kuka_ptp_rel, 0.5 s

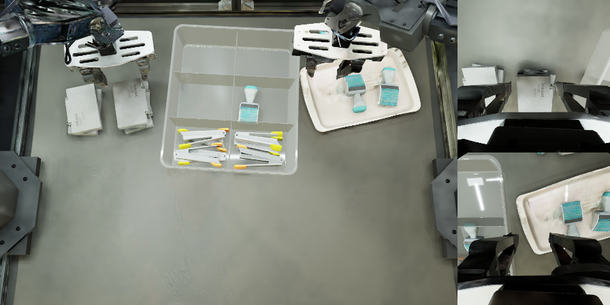R joints -39 9 15 -1 65 57, 236 -166 98, 0 2 -100, -7 -100 -2, 41. L joints 42 6 26 2 58 -58, 238 216 66, 2 0 -100, 20 -98 1, 64. Camera -120 -1 850, 26 2 -97, 1 -100 -1

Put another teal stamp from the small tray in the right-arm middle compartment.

R: PTP_REL {A1 -16.82, A2 -9.27, A3 13.39, A4 -0.74, A5 -3.05, A6 -15.45}
R: GRIP(42.4)
L: GRIP(65.2)
